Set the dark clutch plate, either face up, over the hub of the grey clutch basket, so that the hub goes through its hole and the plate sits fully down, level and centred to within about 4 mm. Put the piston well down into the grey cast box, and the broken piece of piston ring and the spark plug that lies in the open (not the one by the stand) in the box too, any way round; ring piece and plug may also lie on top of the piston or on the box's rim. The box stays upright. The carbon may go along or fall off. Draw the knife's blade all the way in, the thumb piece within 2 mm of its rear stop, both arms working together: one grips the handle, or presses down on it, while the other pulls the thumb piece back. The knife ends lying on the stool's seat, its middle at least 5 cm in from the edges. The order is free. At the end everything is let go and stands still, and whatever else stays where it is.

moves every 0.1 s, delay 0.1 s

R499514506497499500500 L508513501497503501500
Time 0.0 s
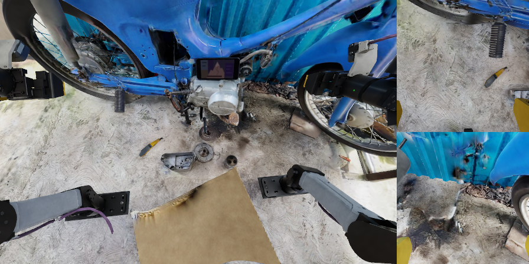C565 R597589340492556582599499511093 L398590320498589545600497509093

R498528512494498499500 L516526501494506503500
R498538517492497499500 L521534502492508504500
R497538520493497498500 L522532503494509505500
R498536522495497497500 L520529504496507505500
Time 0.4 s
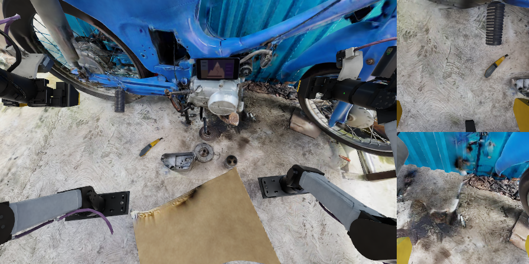C565 R596599342489563577599501513093 L404600319500594535600499502093

R498535522496497496500 L519529504497507505500
R498531521497496495500 L520529504497507505500
R498532522497496495500 L520530504497507505500
R498534522497496496500 L519530505497506505500
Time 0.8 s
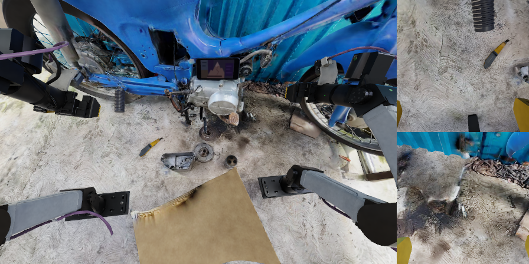C565 R595613346488572569599502516093 L412612319500596526599503490093

R498536521497496496484 L519532505497506505500
R498536521497496496484 L520535505496506505500
R497535520497496496492 L520537504495506505500
R497536520497496496476 L520538504495506505462
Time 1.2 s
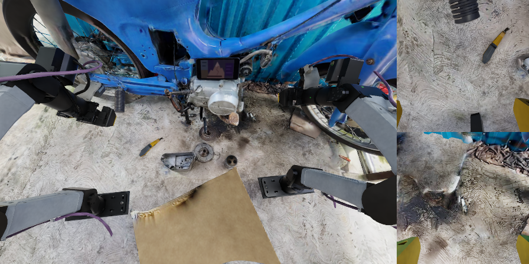C565 R594627351487578561598502518078 L419623318498598520598507480093

R497537519497496496476 L520537503495506505462
R497537519497496496488 L520537503496506505480
R497538518497496496500 L520538502496507505500
R496539517497496496500 L520538500496507506500
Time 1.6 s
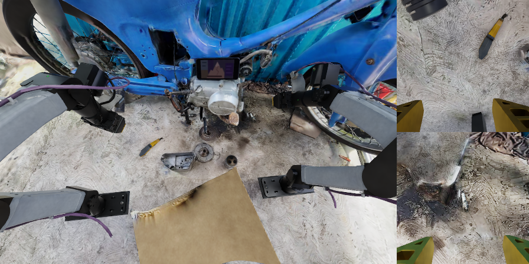C565 R593640355486583554598502521055 L426636317494599513595509470056

R496539516497496496500 L520538500496507506500
R496540516497496496500 L520538500496507506500
R496541516497496496500 L519539500496506505500
R496541515497497496500 L518539500496506505500
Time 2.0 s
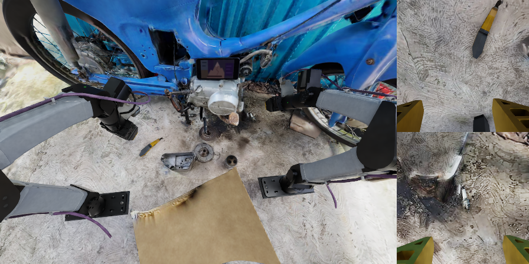C565 R592654358486587548597502524055 L433648316490599508591512460055

R496542514497497497500 L517539501496507505500
R496541514497497497500 L517539502496507505500
R496540514498496497500 L517539502495508505500
R495540516498496497500 L516540504495509504500
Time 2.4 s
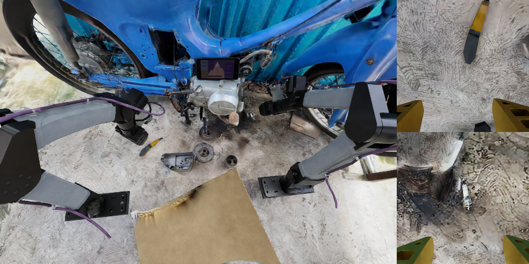C565 R591669360486590541597503526055 L439661316487599504586514451055

R495538518499496496500 L515541505495510504500
R495537521500496496500 L515540509495510503500
R495537521500496497500 L516539514495512502500
R496537520500497497500 L517536520496512501500
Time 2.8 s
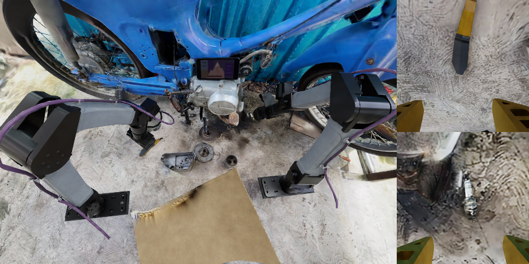C565 R589683361487593534596503528055 L443675316482598497581513443055

R496536517500497497500 L516533521497512500500
R497526514501497497500 L513523516497510500500
R497513511502498498500 L510519512497509500500
R499503510502498498500 L509516511496509500500
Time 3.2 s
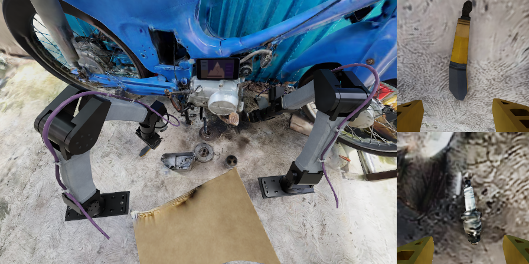C565 R588694364488594532595502530055 L446685321482598496576511436055

R499500510502498498500 L508517510496508500500
R499501507 L506516508496507500500
R499502505 L504513505496506500500
R498503504 L503511504496505500500
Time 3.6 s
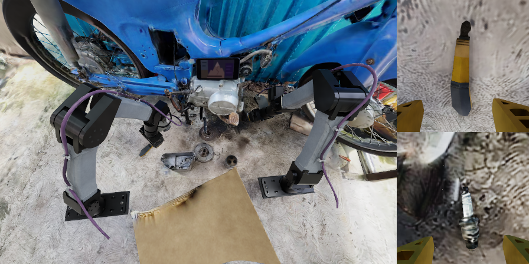C565 R588694365488594533595501530055 L448690325481598495572510431055

R498503503 L503510504496504500500
R499503501 L503510504496504500500
L503510503496504500500
L503509502496504500500
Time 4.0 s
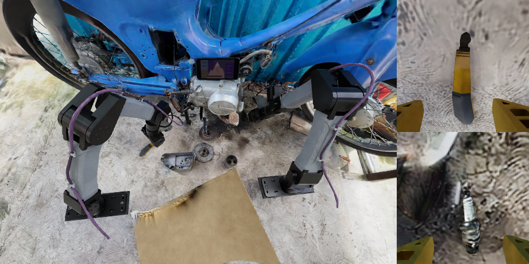C565 R588694366489594533595500531055 L449693327481598495569510429055

L502507500496503500500
L501505499496502500500
L501503498496501500500
L500503497496501500500
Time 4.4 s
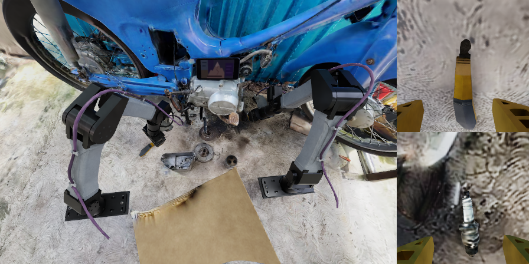C565 R588694366489594533595500532055 L450694328481598495568509427055

L500503496496501500500
L500503496496501500500
L499503495496501500500
L499501495496500500500
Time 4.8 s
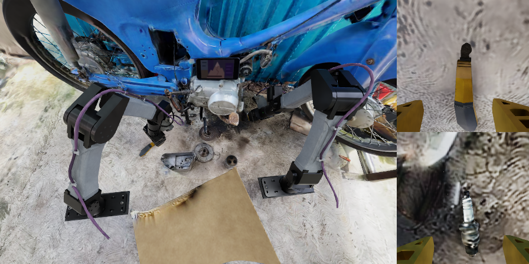C565 R588695366489594533595500532055 L450695328481598495567509427055

L499500494497500500500
L499500495
L498500495
L498500496
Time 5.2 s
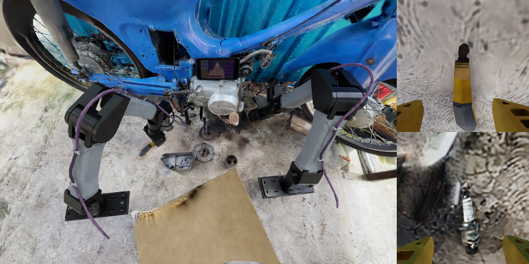C565 R588695366489594533595500532055 L450695328481598493567508426055

L498500497
L499500498
hold
hold
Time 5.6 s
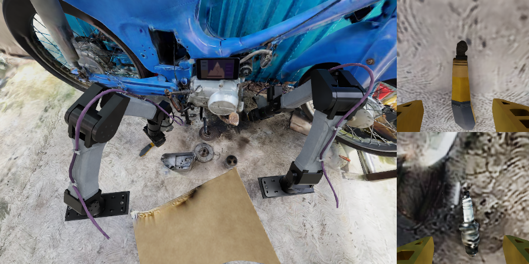C565 R588695366489594533595500532055 L450695327481598492567507426055

R500509500500494501500 L500508500
R501518500500488501500 L501516501499501500500
R500522500500489500500 L502521501
R499520500501493501500 L503522505
R497512503503496502490 L506515510504501498489
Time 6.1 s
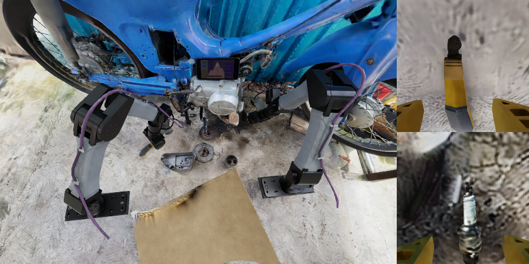C565 R588701365488595530592499538055 L449699324479597488567505426055

R497507506504497503490 L508510515506501497489
R497502506504498503479 L509506516507501497479
R497500505503498503484 L508504515506501497484
R498500502501499502492 L507503514506500497491
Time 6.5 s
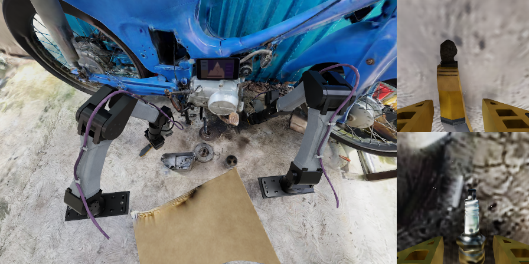C565 R588703366487594532591499540034 L449702324479597487566505425034

L507502513505500497500
L507502513505500497500
L507502512505500498500
R498500499500499502470 L506502511504500498471
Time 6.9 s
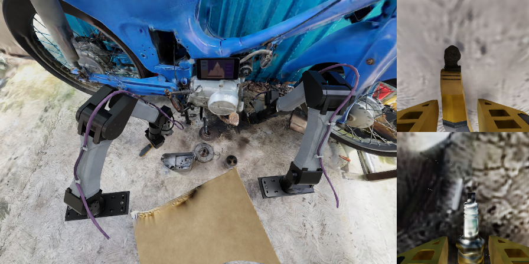C565 R588703366487594532591499541030 L449702325480597489566505425029

R499500500500499502469 L504501507503500499471
R499501499500500502478 L502501504502500499482
R499501499500500501478 L502501504502500499482
R499501500500500501478 L502501504502500499482
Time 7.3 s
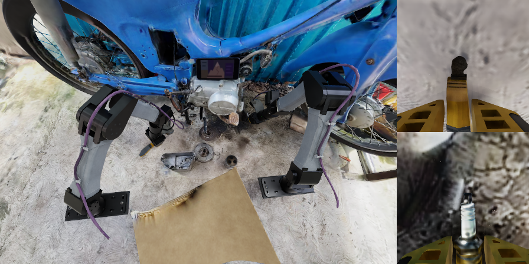C565 R588703366486594532591500541022 L450703326480598490566506425019

R500489499 L501491500
R500478499 L499481496
R500467499 L498471493
R500456500 L497462490
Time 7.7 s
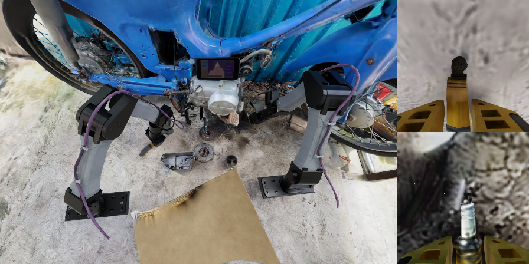C565 R588703366485594531591501541022 L450702326481598491566506425019

R500460502 L498465492
R500472500 L498473492
R501485495 L496483489497500502490
R501490494 L495487486496500502490
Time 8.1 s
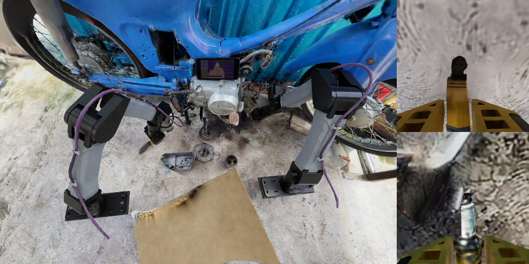C565 R588695368485593533591500541022 L451696328483598495567508426019

R501489496 L495488486496500502490
R501489497 L494488486496500502490
R500489499 L495488487496500502490
R500490500 L496490490497500502490
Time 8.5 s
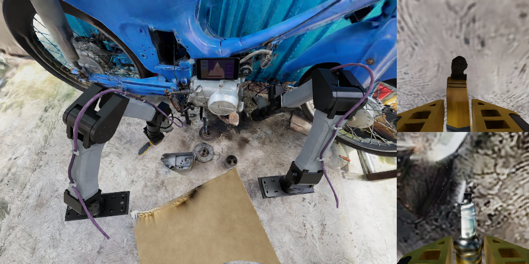C565 R588694366485594531591501541022 L450695326482598494566507426019

R500495500 L497494494
L498498495
R500502498 L498501496
L499501498
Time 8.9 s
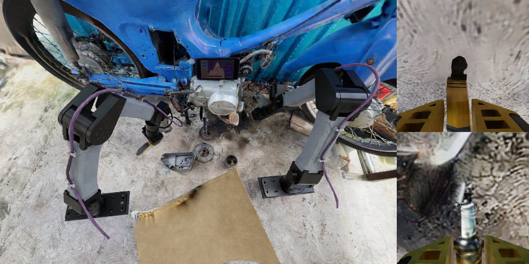C565 R588692366485593532591501541022 L449693325481598492566507426019

hold
hold
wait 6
R492496489499501500490 L500494492501505499490
R483492477498503501490 L500487482501510498490
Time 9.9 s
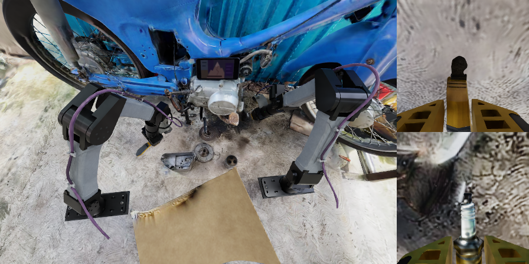C565 R588692366485594532591501541022 L449693324481598491566506425019

R477487469498504501490 L501481475502514496490
R479485481500504501490 L505484487504513495490
R481484483502506501490 L509484492504515495490
R483487478501508501490 L512485491504516495490
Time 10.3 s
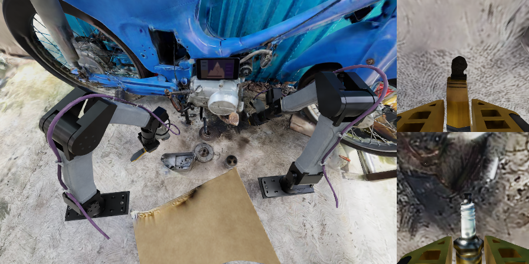C565 R581690356483595528591504541022 L447687314480598492559505419019

R480488469500508502490 L512481484503518495490
R483489481501507502490 L511484488503515495490
R484488483503507502490 L513483490503515495490
R485488480503508503490 L514482487502516496490
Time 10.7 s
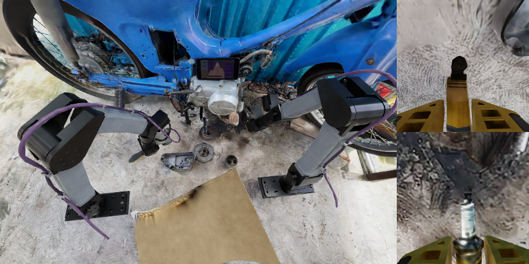C565 R575687345482595525592507538022 L449681309482598497546505412019

R481488471502507503490 L516478481501518497490
R485490481502507502490 L513482485500514498490
R485490482503507503490 L513480484499514499490
R486490479503508503490 L512480481499515500490
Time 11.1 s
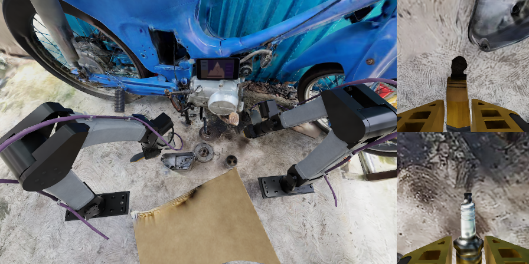C565 R570684335480595525593510535022 L455675305486599503533507406019

R483489470502507504490 L516475477499517500490
R486490480502507503490 L512479483499514500490
R486490481501507503490 L511478484499514501490
R486490477500508503490 L513476485499515502490
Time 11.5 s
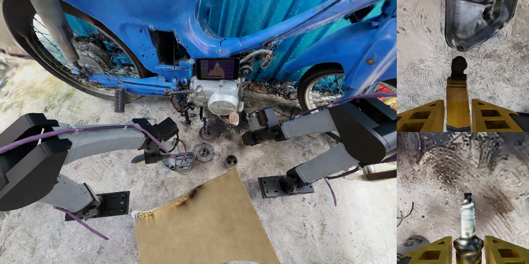C565 R565682325478594525594514533022 L460668298487599505519508402019

R484489467499507504490 L520469484500517501490
R490492473498507502490 L519472491501514499490
R490492474496507502490 L517471492501513499490
R488491472494507501490 L516471489501514500490
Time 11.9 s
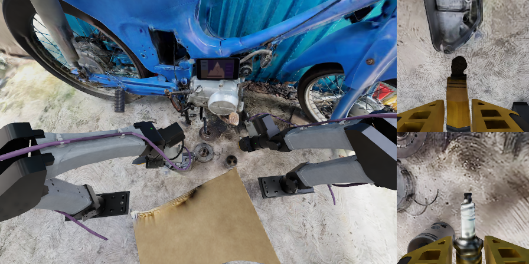C565 R559678316473593526593518531022 L465661293488599507505507400019

R484489464493506501490 L520466486501517500490
R490492472494507500490 L517472490502514500490
R490494474493508499490 L515471490502514500490
R487495475492509498490 L514471488502515500490
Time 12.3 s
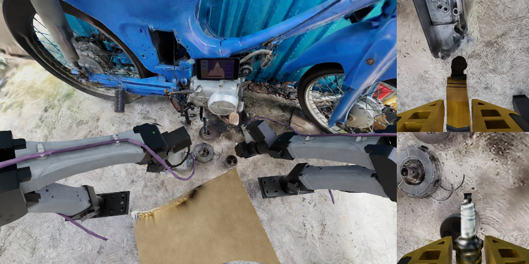C565 R552673307469592522592524531022 L470653288490599509491508401019

R478491472492507498490 L518465485502518500490
R482490485495507499490 L515472492503514499490
R475488494496509500490 L513473492503514500490
R470489495495510499490 L512475489503514500490
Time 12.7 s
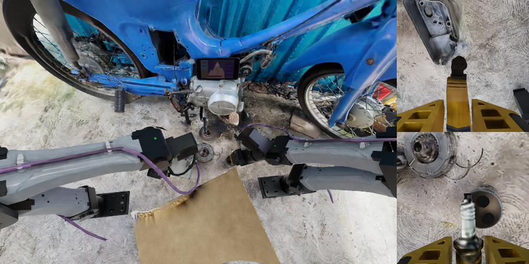C565 R546672298470594514593525528022 L475645282492599510477508403019

R461490490494508499490 L517470484503517500490
R470493493495507498490 L516474489503514499490
R471497495495509497490 L515474489504514499490
R468500497494509496490 L514475486504515499490
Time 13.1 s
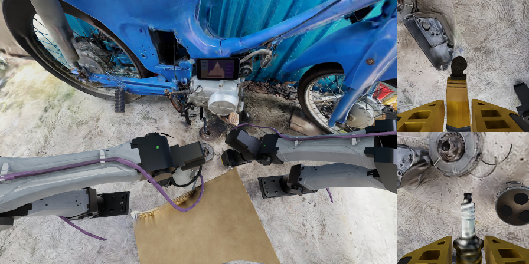C565 R535669295469595510593528524022 L479639276494599511463509407019

R460500495494508496490 L518472481504517499490
R468500498496507497490 L515476487504514499490
R468501498496507498490 L515478487505513499490
R465504499496507497490 L516481484505514500490
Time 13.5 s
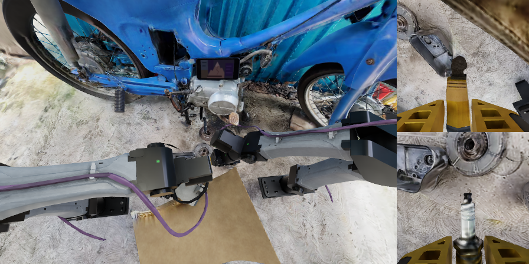C565 R523668293471595506594528518022 L483632269498599513450510414019

R458507498495507496490 L520479478505517500490
R467505498496505497490 L518484485505513500490
R468507498496505498490 L517489485505513501490
R468510498496506497490 L517493483505514503490
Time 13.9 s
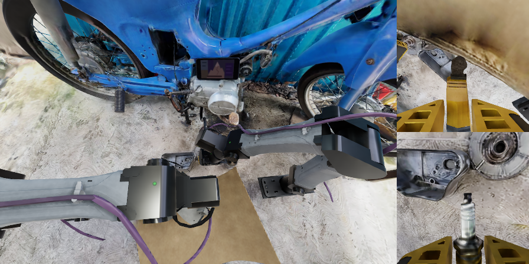C565 R511669294472596504595528513022 L488626261503599515439513422019

R460513498496505496490 L522492476506517502490
R468511497497504497490 L520493482505513501490
R469512498498504497490 L519496483505513501490
R469515499498505497490 L520498481505514502490
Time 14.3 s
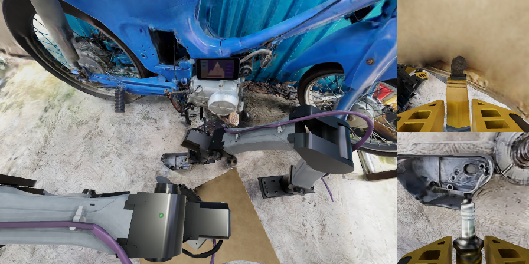C565 R500671294472596503596528510022 L492623252504599516428514432019

R461520500499505497490 L524498476506516502490
R471518499499504497490 L522499479505514501490
R471519500501504498490 L521502480505513501490
R470521503502504498490 L521504479506514502490
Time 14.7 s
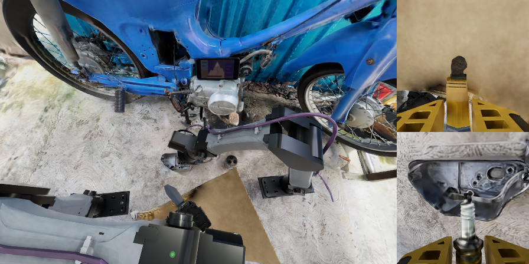C565 R489674295472596502596528507022 L497622243506598517419515443019

R462525505503504499490 L525506474506516502490
R471523505504503498490 L521507478505514501490
R484523504504503498490 L521510478505514502490
R492523503504503498490 L523512476505515502490
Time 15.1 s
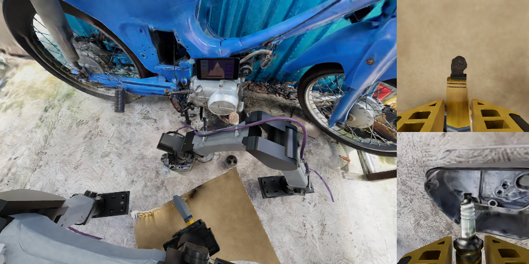C565 R479679295471596503596529506022 L501624234506598518412514455019

R492525503504503498490 L527515472505516501490
R490521503504503499490 L520515478504514501490
R490515503503502500490 L518515484504512501490
R491509503503502501490 L519514488503510500490
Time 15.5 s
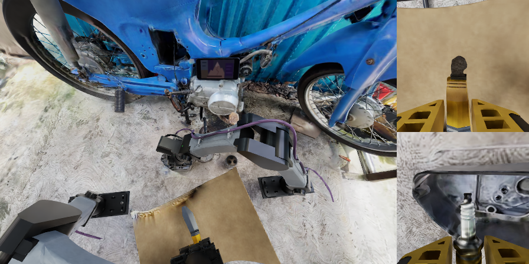C565 R479684295474596504596526506022 L504627225506598519406512467019

R491507504503502501490 L521515488503509499490
R492507504503502501490 L519517487503509499490
R493507503503502501490 L520514489502507498490
R495507502503502500490 L520512493502505496490
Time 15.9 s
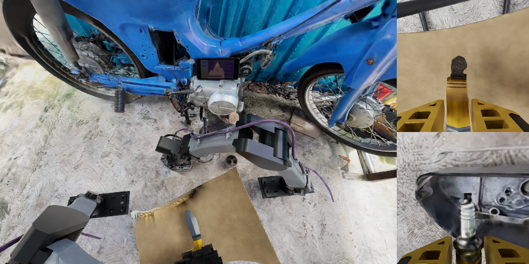C565 R477684296473596504596527505022 L505631222504598520404509474019

R498505501 L520512496501504495490
R498502501 L519514497501503496490
L517517498502503496490
L514520499502503498490
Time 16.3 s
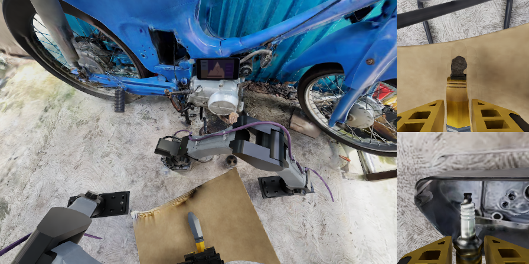C565 R477686296473596507596527505022 L506632221506598519404510476019

L513519499502503498490
L513515499502502498490
L514513499502502497490
L513512499502502498490
